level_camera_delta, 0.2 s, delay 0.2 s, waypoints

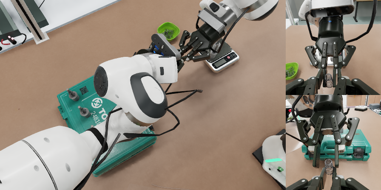R 136 623 438, -74 44 -51, -56 1 83, 18. L 131 592 432, 73 47 49, 56 0 -83, 33. Camera 810, 1 90 43, 100 -1 0

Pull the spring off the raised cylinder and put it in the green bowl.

R519519536507493491482 L492500496500501500503
